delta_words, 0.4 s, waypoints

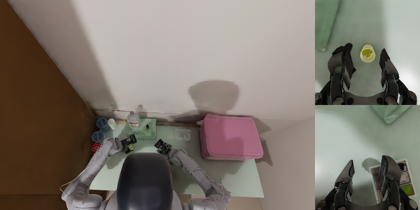R 42 1284 319, -56 72 42, 65 7 76, 49. L -194 1269 323, 42 88 20, 41 1 -91, 47. Camera 1306, 2 87 49, 100 -2 0

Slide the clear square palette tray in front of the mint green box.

R left 55 down 1 near 1 cw 2 close 1 L left 13 up 34 near 5 tipnear 1 ccw 6 tipright 3 open 1
